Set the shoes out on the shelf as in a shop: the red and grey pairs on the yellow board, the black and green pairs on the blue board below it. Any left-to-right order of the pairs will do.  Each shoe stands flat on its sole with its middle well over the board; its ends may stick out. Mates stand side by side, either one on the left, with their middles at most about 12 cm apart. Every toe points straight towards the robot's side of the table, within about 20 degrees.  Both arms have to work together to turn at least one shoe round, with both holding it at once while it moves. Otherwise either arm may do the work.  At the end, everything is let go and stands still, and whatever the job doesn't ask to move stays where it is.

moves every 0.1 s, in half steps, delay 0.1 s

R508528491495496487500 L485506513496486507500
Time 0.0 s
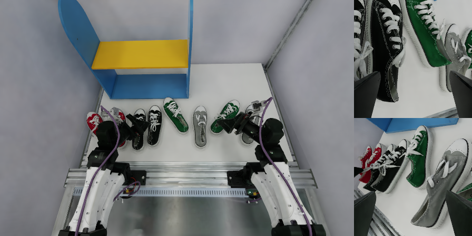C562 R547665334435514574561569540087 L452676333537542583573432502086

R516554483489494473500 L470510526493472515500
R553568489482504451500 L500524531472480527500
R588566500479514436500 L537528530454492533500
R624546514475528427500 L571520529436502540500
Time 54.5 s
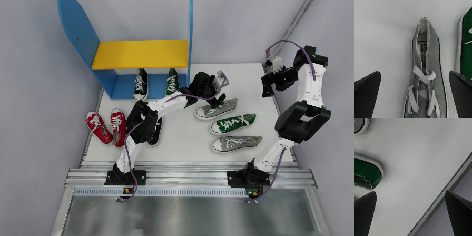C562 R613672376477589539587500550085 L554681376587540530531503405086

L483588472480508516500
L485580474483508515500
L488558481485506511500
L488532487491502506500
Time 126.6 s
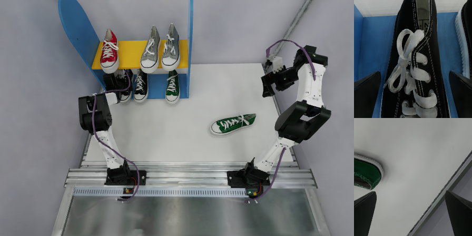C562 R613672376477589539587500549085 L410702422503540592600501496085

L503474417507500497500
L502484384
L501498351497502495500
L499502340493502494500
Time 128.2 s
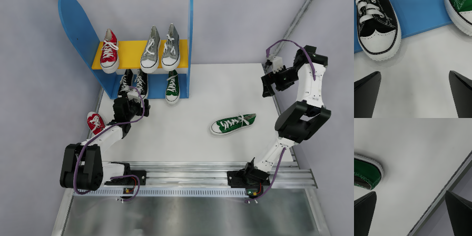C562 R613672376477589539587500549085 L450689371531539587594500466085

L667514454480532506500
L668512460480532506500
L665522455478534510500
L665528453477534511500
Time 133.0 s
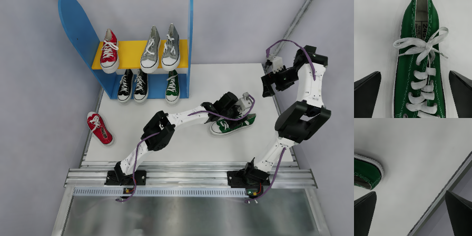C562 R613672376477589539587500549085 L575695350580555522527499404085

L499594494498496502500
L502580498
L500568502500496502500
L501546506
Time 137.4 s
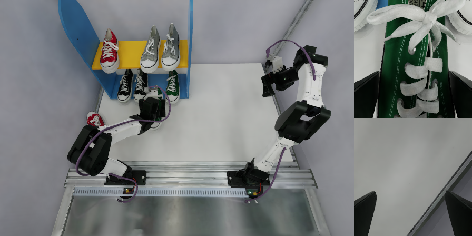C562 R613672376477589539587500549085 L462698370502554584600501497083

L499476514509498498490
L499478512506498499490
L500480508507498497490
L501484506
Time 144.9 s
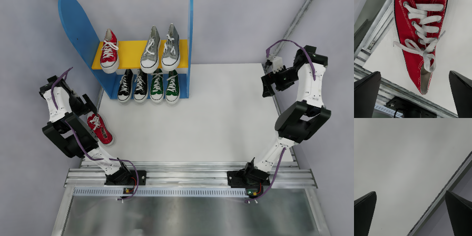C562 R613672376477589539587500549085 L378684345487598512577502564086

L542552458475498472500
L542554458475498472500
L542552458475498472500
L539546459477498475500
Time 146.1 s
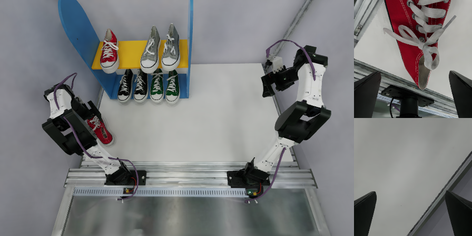C562 R613672376477589539587500549085 L384692339500600501576499565086

L497496505
L497496505
L495496505
L495496505
L495496505
L495496505
L483508523510500508500
L469520540519500514500
L476560536517500514500
L487598524510500508500
L505618497500498500500
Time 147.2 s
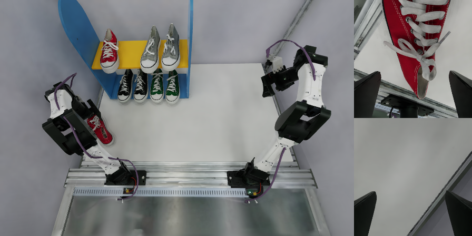C562 R613672376477589539587500549085 L382695342497600506576498565086

L511612486493498496500
L509590488493500496500
L509572488493500496500
L506548489
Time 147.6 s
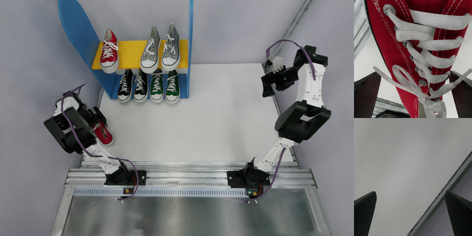C562 R613672376477589539587500549085 L383709340499600504575498566086

L506534489
L508528490
L509524488494500499500
L509522486493500496500
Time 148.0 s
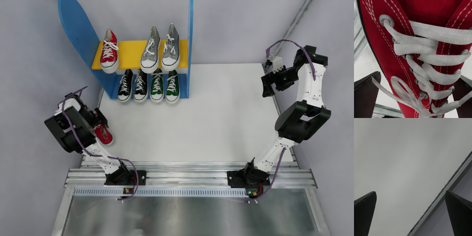C562 R613672376477589539587500549085 L383711340498600504575498566086

L512520484493500496500
L518512475487502493460
L524504466484502490460
L523482470485492493460
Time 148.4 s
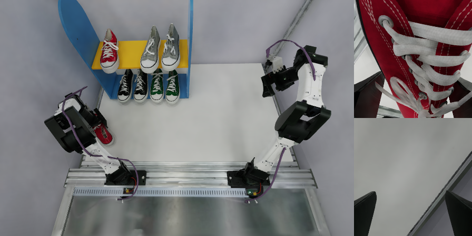C562 R613672376477589539587500549085 L383711341498600505575498566075

L521458478487484493460
L537448498493460496460
L545444528500438502460
L578454545505422507490
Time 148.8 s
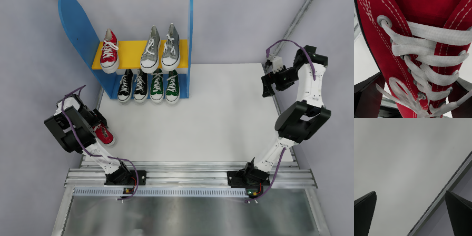C562 R613672376477589539587500549085 L386709339502600500568498573073

L608462551503414507490
L629470548503410507490
L639482538499408504490
L642498526496406501490
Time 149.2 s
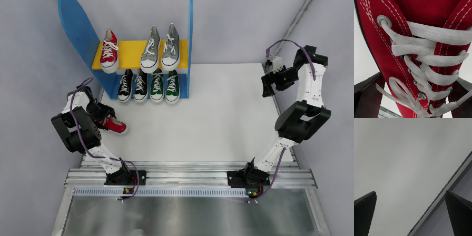C562 R613672376477589539587500549085 L402704349499600504539497592073

L636502523496404501490
L630506524497404503490
L625506527497404503490
L612510530501424504490
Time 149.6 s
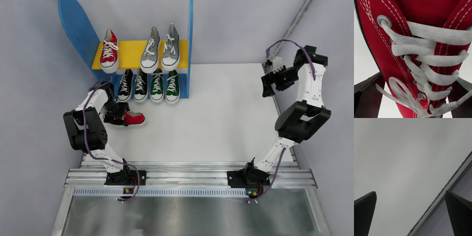C562 R613672376477589539587500549085 L425705354500600501502499600073

L599514533505442505490
L564532526505462505490
L535550520503478505490
L506564501496486507490
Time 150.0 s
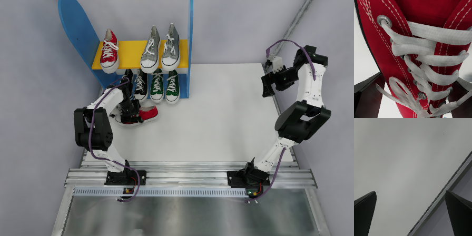C562 R613672376477589539587500549085 L441705359500600504478496598073

L494572480488492508490
L491556476488496508490
L492538478491498506490
L492530478492500507460
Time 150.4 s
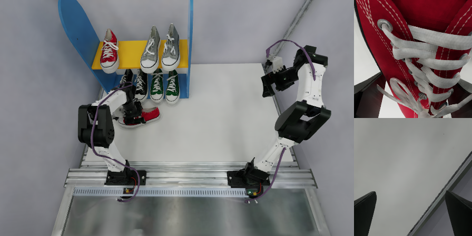C562 R613672376477589539587500549085 L442711360499600502474498596072

L492530478492500507460
L491530476490500508460
L491530474488500508490
L490518453480500508516
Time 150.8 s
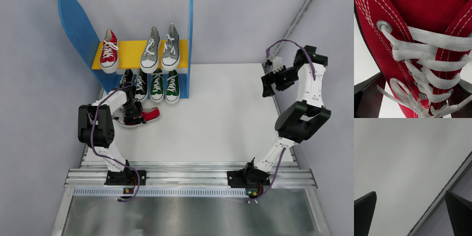C562 R613672376477589539587500549085 L442711360500600502474498596072

L487508434472500508516
L488466430470500508515
L489424436472502508500
L485390456483516511500
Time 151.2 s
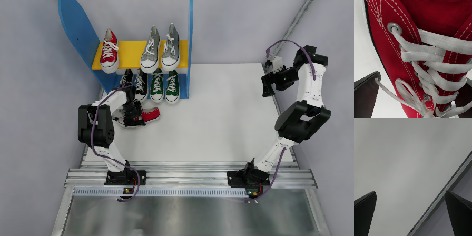C562 R613672376477589539587500549085 L442711357499600498473502596086

L481370482497530514500
L475394495503566525500
L471428500503598535500
L474462505503626546500
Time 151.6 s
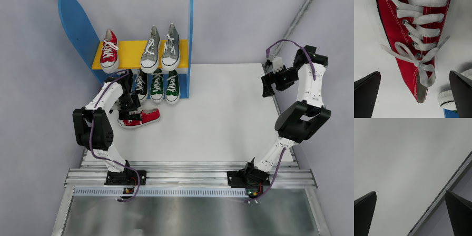C562 R613672376477589539587500549085 L440694359493600500485499599086

L481478512506640550500
L487482522514648550500
L493476535525652548500
L497472532536654544500
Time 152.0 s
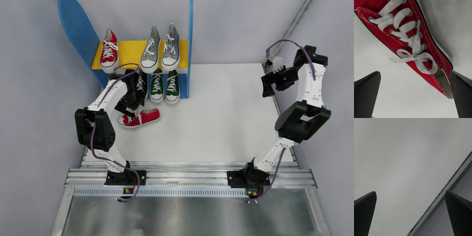C562 R613672376477589539587500549085 L440692360480597513545498589086

L500466527543654540500
L508462522548654533500
L517462524554656526500
L530468514554660514500
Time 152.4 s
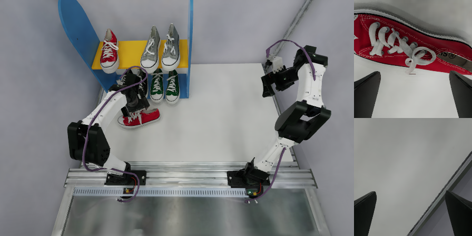C562 R613672376477589539587500549085 L440690360486590541592497539086

L536472506556664504500
L531474496559662494500
L531474488560660486500
L531476478556654479500
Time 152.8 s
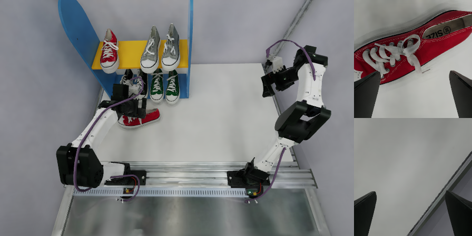C562 R613672376477589539587500549085 L441688357521581555596495471086

L529480467551646472500
L526480463542634468500
L525482458532622464500
L520466484528604463500
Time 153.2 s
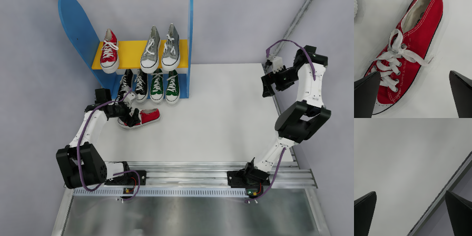C562 R613672376477589539587500549085 L440689353559569542563494422086

L513456505529590461500
L505468526525564469500
L502484537524542474500
L513500517515524479500
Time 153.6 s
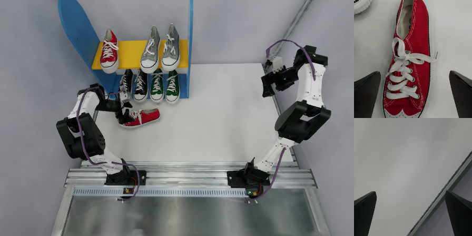C562 R613672376477589539587500549085 L437688357578559520528496404086

L515506505510514482500
L519504496506508483500
L518500494501504484500
L518496492499502484500
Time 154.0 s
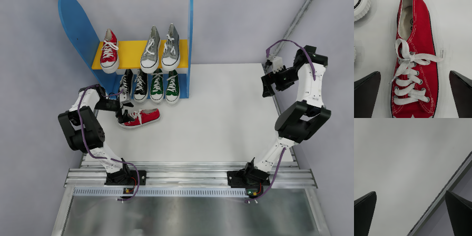C562 R613672376477589539587500549085 L437690358581557516520499402086

L518496492499500484500
L518496492497500483500
L518496492497500483500
L516494491499500484500
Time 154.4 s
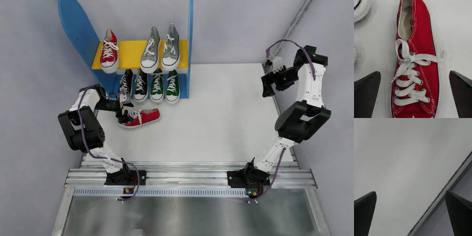C562 R613672376477589539587500549085 L437690358581556516520499402086

L514496491497500485500
L510496492498500489500
L507496497499500494500
L504496499
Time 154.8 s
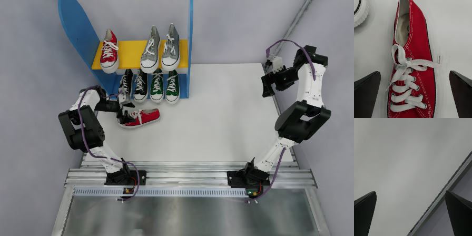C562 R613672376477589539587500549085 L439690357584551516520498402086

hold
hold
hold
hold
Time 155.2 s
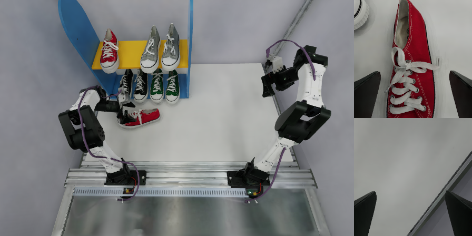C562 R613672376477589539587500549085 L439689357585550516520497402086

L495512515507500504500
L489522530515498507500
L493556531515498507500
L498584530511498504500
L501596515502500502500
L505592507498500502500
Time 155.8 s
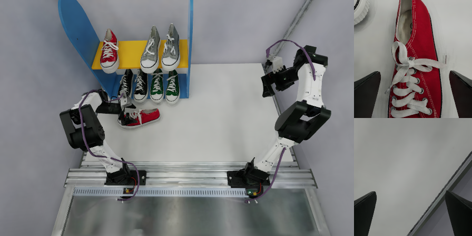C562 R613672376477589539587500549085 L439697358585550517520500402086

L505566507500500502500
L505546507502500502500
L504528511
L505520505500500502500
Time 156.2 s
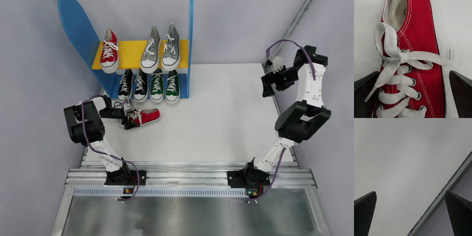C562 R613672376477589539587500549085 L439707357585550516520498402086

L505512507
L505508505
L505508503
L505506503
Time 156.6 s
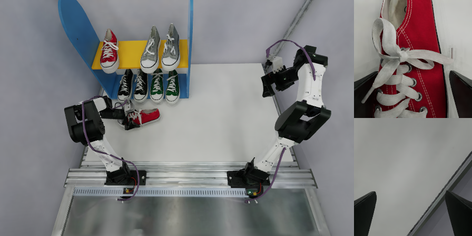C562 R613672376477589539587500549085 L439708357585550517520498402086

L508498493492500500460
L509488486488500498460
L507464487484496497460
L506440493482492496460
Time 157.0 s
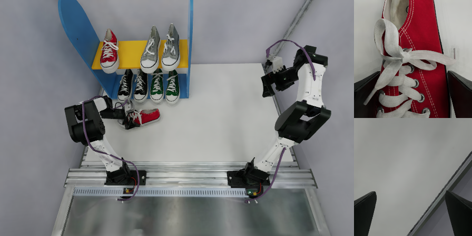C562 R613672376477589539587500549085 L440709358585550517520499402081

L498406500480474496460
L489376512484458497490
L479342514495440503490
L470328506499426504490
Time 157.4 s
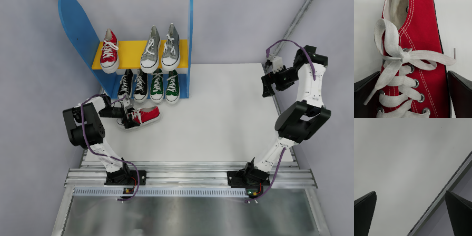C562 R613672376477589539587500549085 L440700356584550520531487406081

L464336496499414504490
L454348496497404503490
L443360506497394505490
L435364517501386506490
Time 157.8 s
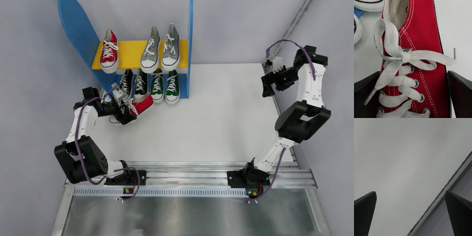C562 R613672376477589539587500549085 L438677353570553548562488423081

L429364526504380509490
L428360532510378512490
L442346543515384515490
L446324552524388520490
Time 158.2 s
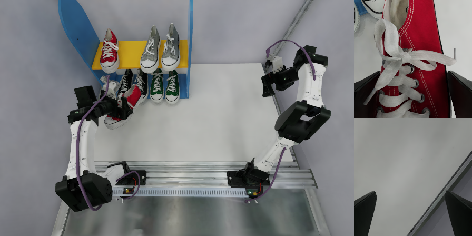C562 R613672376477589539587500549085 L433664352538561570591488461081

L479308561534414515490
L504306566539436510490
L505342562538456506490
L499374553534470503490
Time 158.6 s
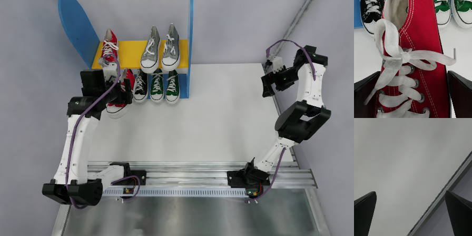C562 R613672376477589539587500549085 L437644359512559579599497487081

L479406532530474502490
L470418524528476504490
L475418521532482503490
L477418522532484503490
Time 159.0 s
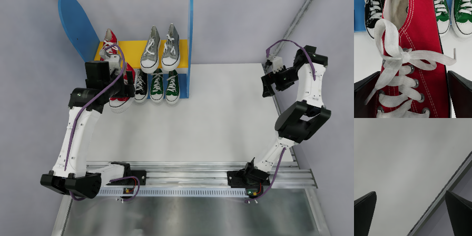C562 R613672376477589539587500549085 L438641361507560580600497493081

L479416524534486503490
L479416524534486503490
L483420523533488501490
L487432522529490500490
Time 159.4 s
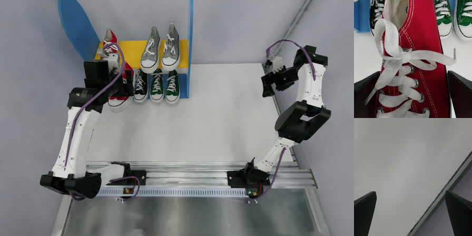C562 R613672376477589539587500549085 L437638362504557582600499496081

L492450517523494499490
L496466511516496499490
L498480508510500500490
L501490504
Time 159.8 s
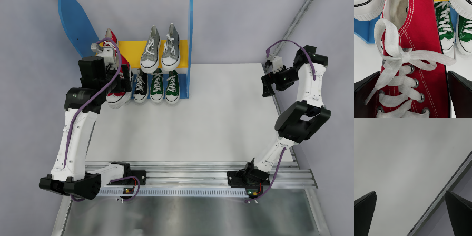C562 R613672376477589539587500549085 L435631364501549587600499499081

L503498503
hold
L502504498
L502504498
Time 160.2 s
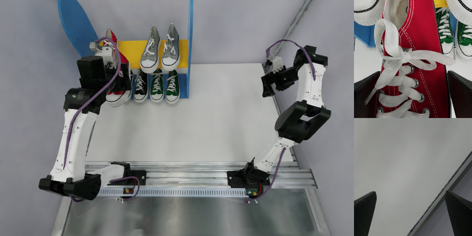C562 R613672376477589539587500549085 L435630365501547588600499500081

L502504498
L502504498
L502504498
L502504500
L502504498
L502504500
L503498513502502500490
L505490526506502499490
L503492564506502499490
L504496599508502500490
L502506633
L497516647502500500490
L493516650
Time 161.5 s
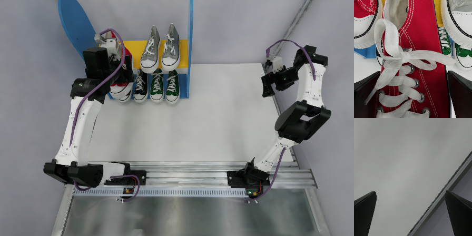C562 R613672376477589539587500549085 L437631377502547588600499498081

L491510647502498500490
L490510641502500500490
L491512637500500502490
L488514632
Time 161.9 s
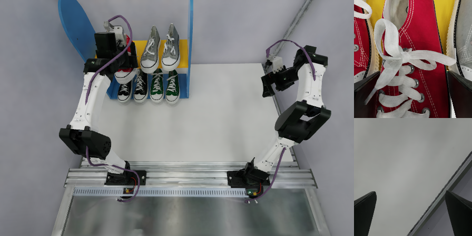C562 R613672376477589539587500549085 L438634400502548588600499499081

L488518624
L488534587494500501490
L486546554490500500490
L484558517484500501490
